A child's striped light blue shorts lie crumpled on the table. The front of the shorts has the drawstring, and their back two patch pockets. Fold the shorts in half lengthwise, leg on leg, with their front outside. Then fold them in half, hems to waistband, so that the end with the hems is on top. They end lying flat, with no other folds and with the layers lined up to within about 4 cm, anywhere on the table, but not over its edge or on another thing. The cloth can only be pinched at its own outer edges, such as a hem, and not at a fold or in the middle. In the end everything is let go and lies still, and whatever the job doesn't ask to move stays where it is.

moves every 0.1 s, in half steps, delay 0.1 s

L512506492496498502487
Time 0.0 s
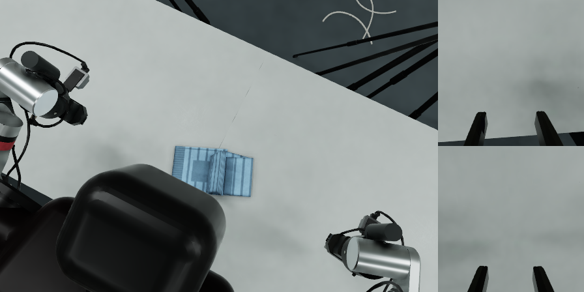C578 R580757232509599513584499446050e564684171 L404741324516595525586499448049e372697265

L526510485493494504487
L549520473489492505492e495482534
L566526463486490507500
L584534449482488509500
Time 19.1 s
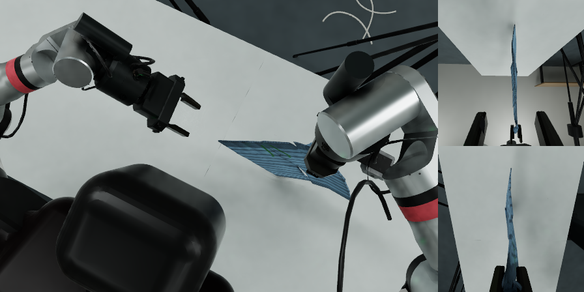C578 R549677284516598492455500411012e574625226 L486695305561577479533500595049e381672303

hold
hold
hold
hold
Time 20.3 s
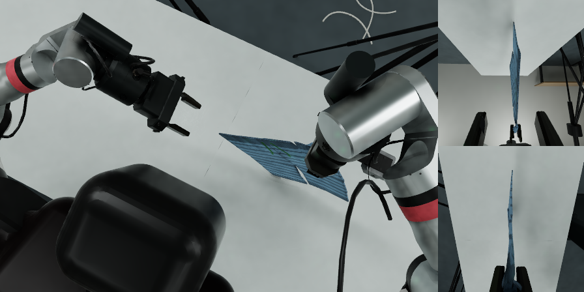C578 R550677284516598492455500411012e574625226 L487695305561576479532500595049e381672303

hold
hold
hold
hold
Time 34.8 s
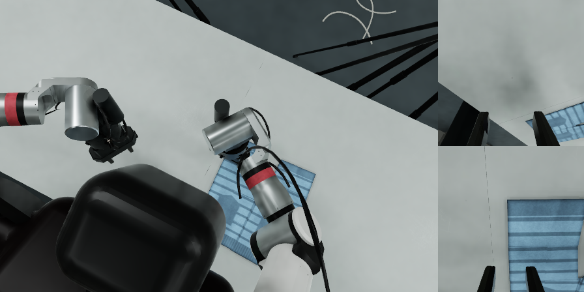C578 R507773300506599513589501455033e534693243 L434751297501600500584499555044e369668296

R500552500
R500544500
R500534500
R500516500500498500467e499494507
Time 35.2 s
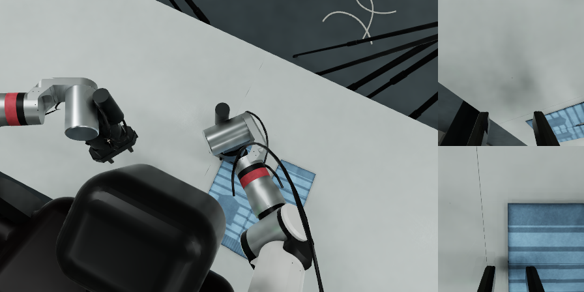C578 R506782300506599512590500456033e529694244 L434751297501600500584499555044e369668296

R502504499500498500467e506494504
R506498504502500499480
R505500502502500499489
R504500500500500500489
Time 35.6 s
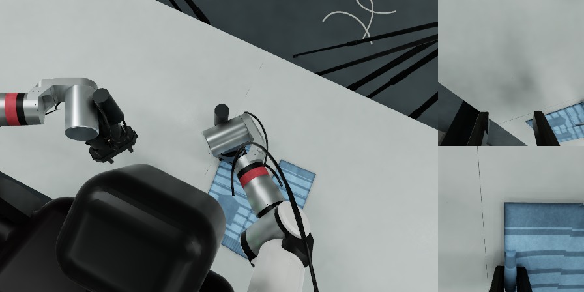C578 R506783300505599513591500458011e529693245 L434751297501600500584499555044e369668296

R506502499499502498489
R504502500
hold
hold
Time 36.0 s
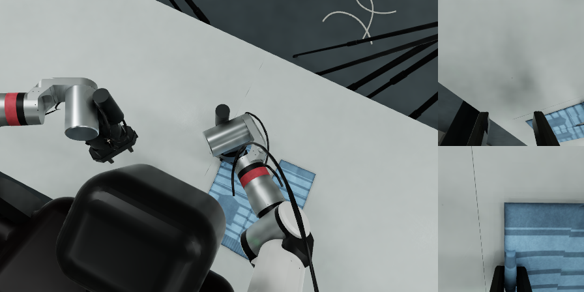C578 R507784300506599512590500457011e529693245 L434751297501600500584499555044e369668296

hold
R500484500
R504468498
R517442494
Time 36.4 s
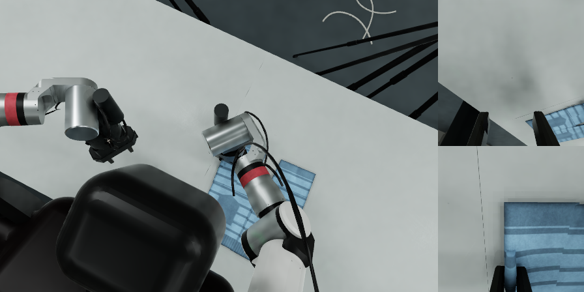C578 R506781300506599513590500457011e531693244 L434751297501600500584499555044e369668296

R525426488
R542416481501500502490
R555412475
R575424467504500509490
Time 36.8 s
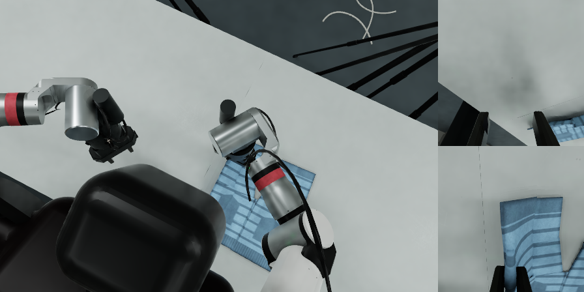C578 R512766297505599513591500458011e542691240 L434751297501600500584499555044e369668296

R581436462507500514490
R599458453509502522490
R599468453512500530490e591474396
R607490449516502532490e576476388
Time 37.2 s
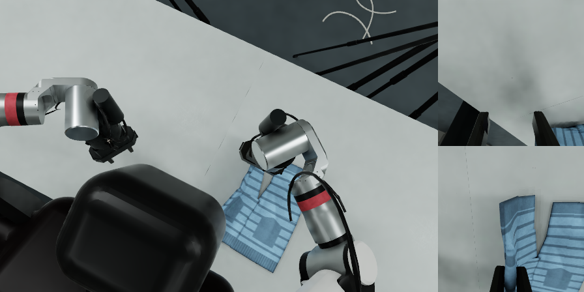C578 R528753290491598519590516460011e559688227 L434751297501600500584499555044e369668296

R605504450517502534490
R601528447513504536490
R600540450513504536490
R589556454512504532490
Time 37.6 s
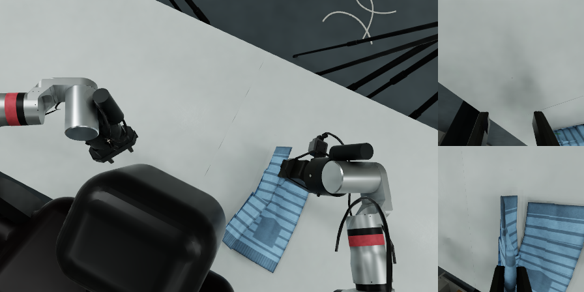C578 R548755281467589530583543465011e569685209 L434751297501600500584499555044e369668296

R582566459510506529490
R557570472506504521490
R542568481504504513490
R523550493504502507490
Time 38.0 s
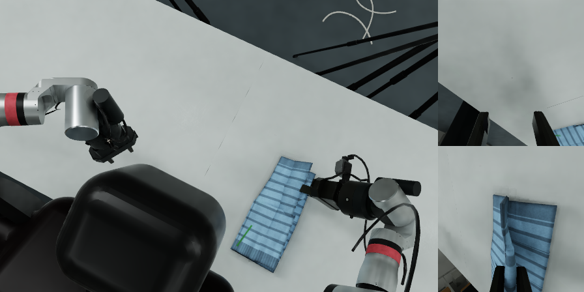C578 R563769273453580537574559468011e566687212 L434751297501600500584499555044e369668296

R515538495501502506490
R507516501
R499506503e490490534
hold
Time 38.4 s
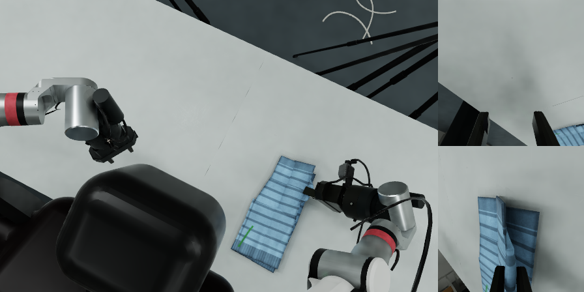C578 R566775273450578539572562468011e562686226 L434751297501600500584499555044e369668296

R498502496e501504493
R500502496e502504490
R501502497e503506487
R501502497
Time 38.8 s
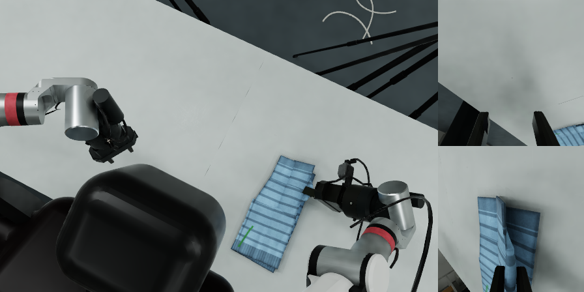C578 R566775273450578538572562468011e561685228 L434751297501600500584499555044e369668296

Re502504490
hold
R500502500500500500519
R500502500500500500519
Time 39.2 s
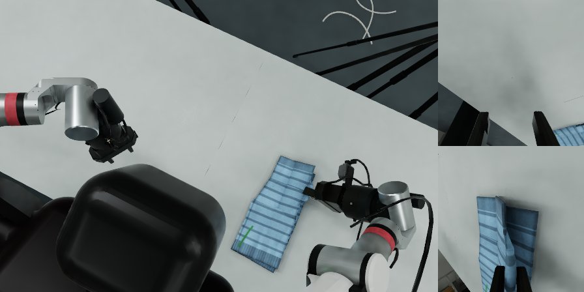C578 R566775273450578538572562468012e561685228 L434751297501600500584499555044e369668296

R500500500500500500516
hold
hold
hold
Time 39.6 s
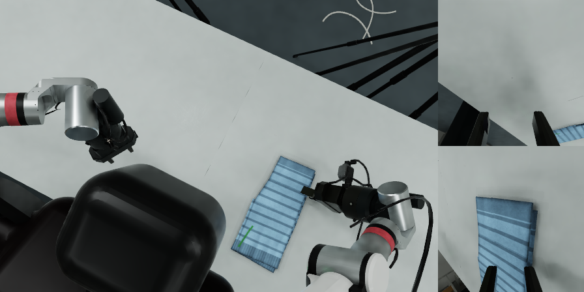C578 R566775272450578538572561468029e561685228 L434751297501600500584499555044e369668296

hold
R504484498
R508468494
R512460496492518497500
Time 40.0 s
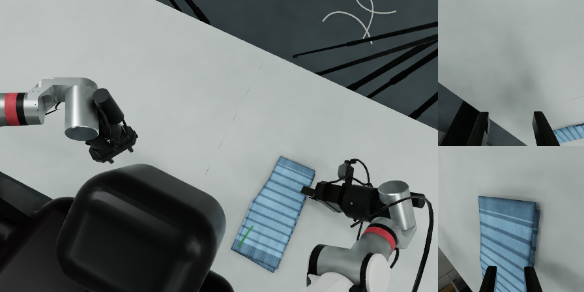C578 R566773273450578538572562468029e562685225 L434751297501600500584499555044e369668296

R507462492482532495500
R496476502478544495500
R488492512475552495500
R483504515473554495500
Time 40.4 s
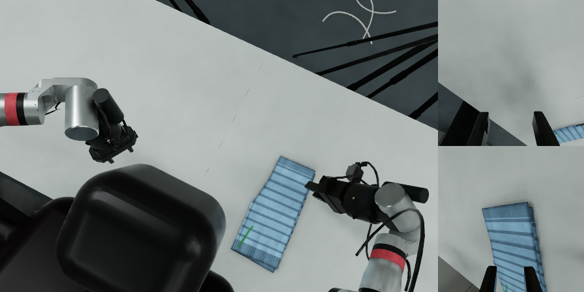C578 R566767275462584539560555442029e568687207 L434751297501600500584499555044e369668296

R484506517470554495500
R482506518470554495500
R483506520472552494500
R483506520472552494500
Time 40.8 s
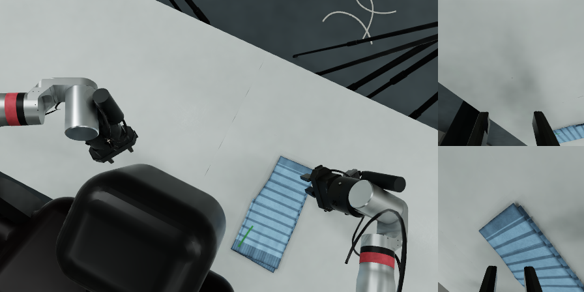C578 R563768279480593532531537412029e568687203 L434751297501600500584499555044e369668296

R481504525473554495500
R476502528473554495500
R477504525473552495500
R478502524476548496500
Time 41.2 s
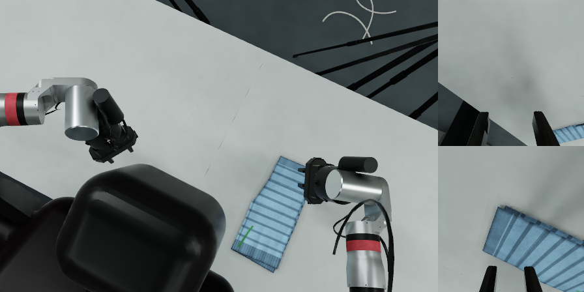C578 R560769283494598517492517402029e566689208 L434751297501600500584499555044e369668296

R479502521476548496500
R486502516480538496500e475512544
R486502516486526498500
R493502508493514499500
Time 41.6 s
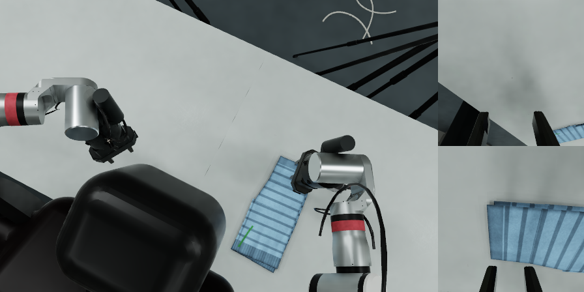C578 R557769287500600502462502407029e562690216 L434751297501600500584499555044e369668296

R497498504
hold
hold
hold
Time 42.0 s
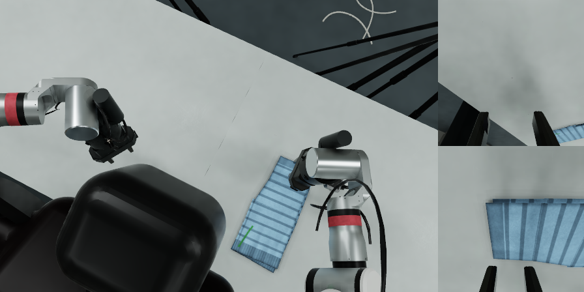C578 R556769288500600501459501409029e561691219 L434751297501600500584499555044e369668296

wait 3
R508514512
R513524527
R511536539
R511546544
R506544526
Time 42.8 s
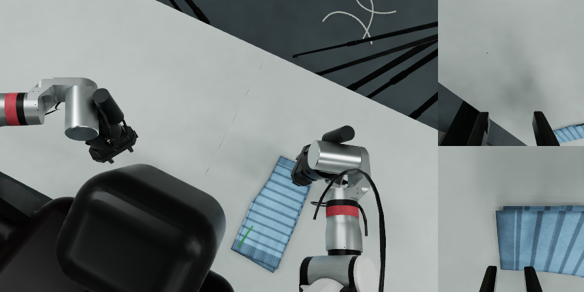C578 R559776293500600500459500409029e558691225 L434751297501600500584499555044e369668296

R500536513
R498520505498500501470
R496506504498500501470
R495496507500500500483
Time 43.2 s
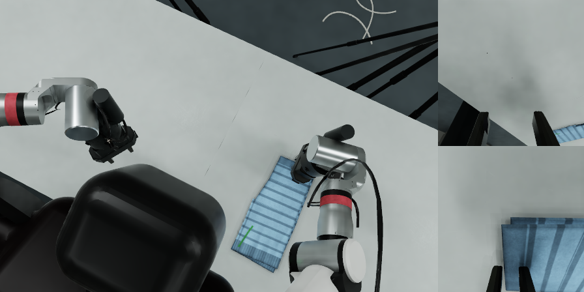C578 R560782294500600499458499409014e553690232 L434751297501600500584499555044e369668296

R495500503501500502490
R495500503501498502490
R497500504500500500490
R496486502
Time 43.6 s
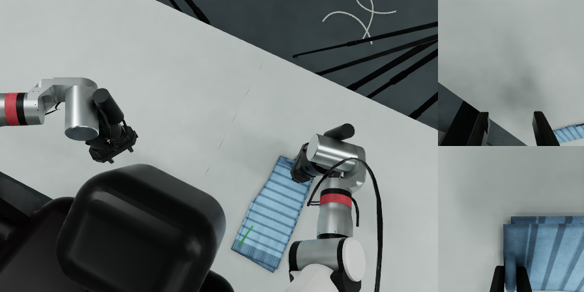C578 R560782295500600499459499409011e553690232 L434751297501600500584499555044e369668296

R497472499
R500458491
R501448488
R502454490
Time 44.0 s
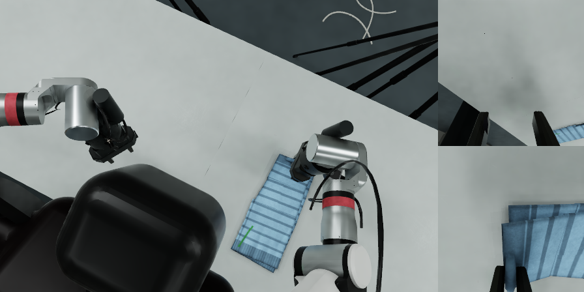C578 R559775294500600499458499409011e556690229 L434751297501600500584499555044e369668296

R503464492
R504482494
R504494498
hold
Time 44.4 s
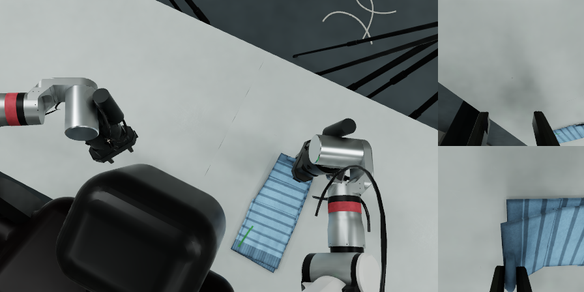C578 R558769294500600499459500409011e559689226 L434751297501600500584499555044e369668296

hold
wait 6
R496484491
R492468484
R483444470
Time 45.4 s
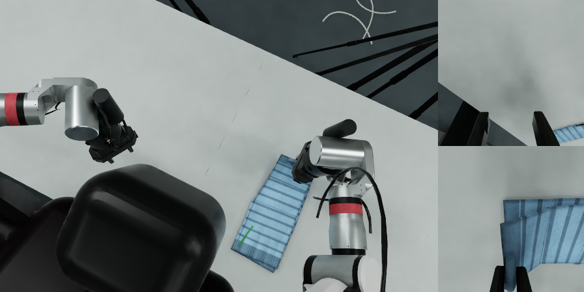C578 R558767292500600499458499409011e561689223 L434751297501600500584499555044e369668296

R477426458503498501490
R471420441506498499490
R466422427507500496490
R457436414513498496490
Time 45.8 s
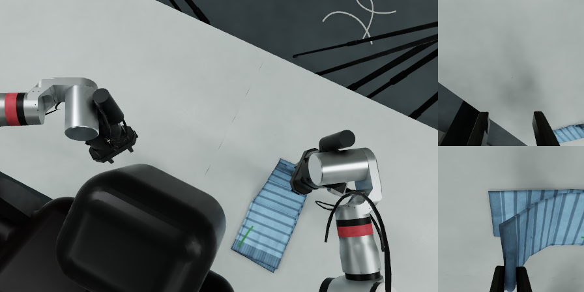C578 R553752282500600501458501409011e566687210 L434751297501600500584499555044e369668296

R454448407522498496490
R449472398530498494490
R447486394534500492490
R445508389536500491490
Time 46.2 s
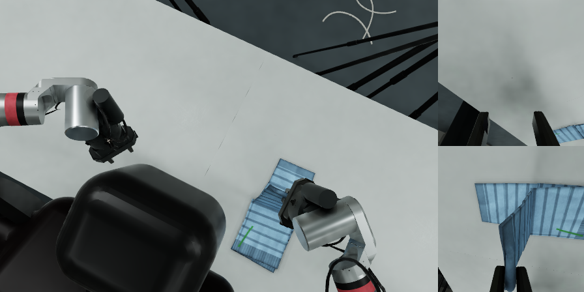C578 R544743265505598520459520411011e567683183 L434751297501600500584499555044e369668296

R446524391538500492490
R446548391539500494490e358454309
R447562394536502496490e338446344
R455578404527506496490
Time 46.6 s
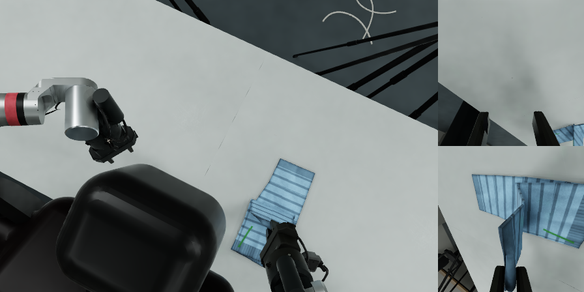C578 R534748246511586549463550421011e549676148 L434751297501600500584499555044e369668296

R462584419522504496490
R469582442517502498490
R475578454511502499490
R483558475506502499490
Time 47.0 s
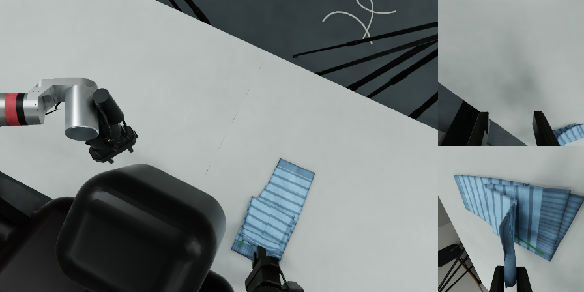C578 R528764231515577561463562431011e529672136 L434751297501600500584499555044e369668296

R486546485504500500490
R493520499
R496506502
R496496506
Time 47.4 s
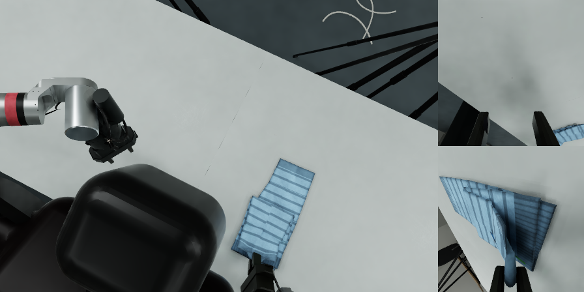C578 R526772227515576563463563432011e526675137 L434751297501600500584499555044e369668296

R496498506
R496498506
R496498506
R497498504
hold
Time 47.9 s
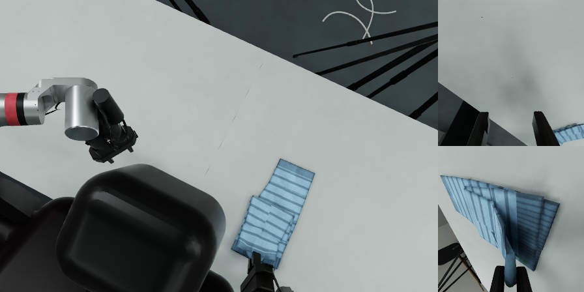C578 R526772228515576563463564432011e526676137 L434751297501600500584499555044e369668296

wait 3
R500500500500500500517
R500500500500500500517
R500500500500500500514
hold
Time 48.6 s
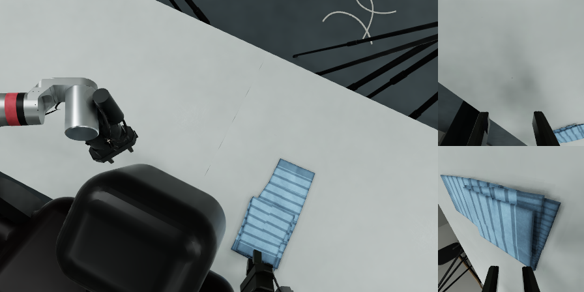C578 R526772228515576564463564432026e525676137 L434751297501600500584499555044e369668296

hold
hold
hold
R496496493491500504500
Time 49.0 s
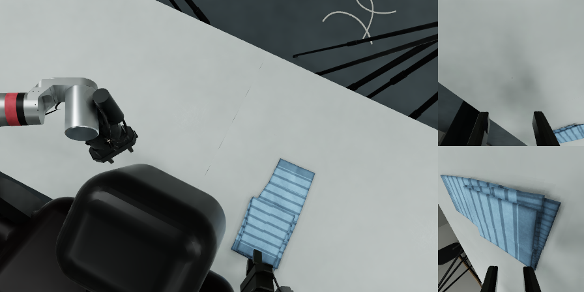C578 R526772228515576564463564432027e526675137 L434751297501600500584499555044e369668296

R493492486483500511500
R494472483466506508500
R496456482453510503500
R520452539458512501507
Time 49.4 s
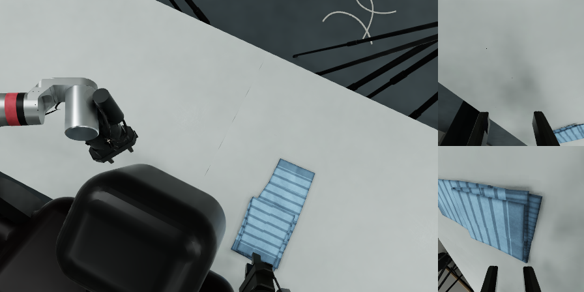C578 R525769225513587548459548423027e530675138 L434751297501600500584499555044e369668296

R545468585462508499507
R562484625473500500500
R566500637482496504500e577612654
R573508638486496507500e564582660
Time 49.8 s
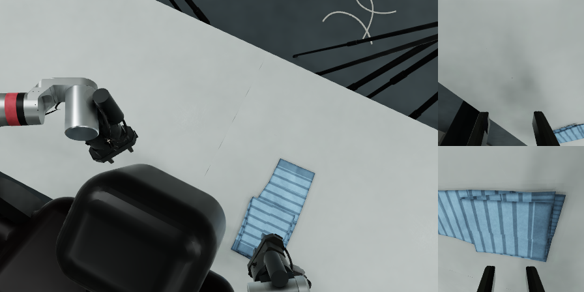C578 R532765240512597523456526414033e539691155 L434751297501600500584499555044e369668296

R567512630484498508500
R569512631484498508500
R565512631484498508500
R561510619484498508500
